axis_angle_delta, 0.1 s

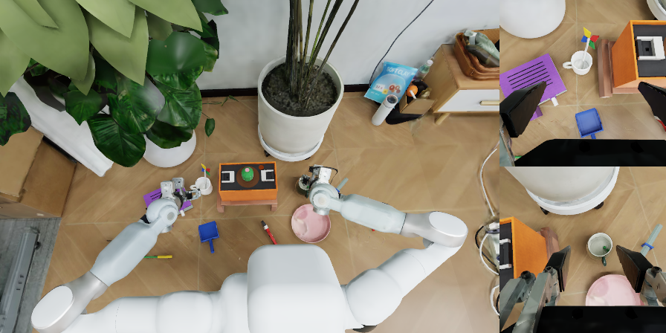R 508 -217 343, 60 -5 -80, -20 -98 -9, 53. L 460 327 393, 58 -8 -81, -6 -100 6, 100. Camera 44 59 1506, 41 0 -91, -5 -100 -2

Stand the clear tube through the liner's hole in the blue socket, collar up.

right position: -0.7 -2.6 -1.5; rotation: -0.40 -0.10 -0.91 3.1
left position: -1.6 1.9 -0.2; rotation: 0.63 -0.46 0.63 1.3; gripper: 10.0
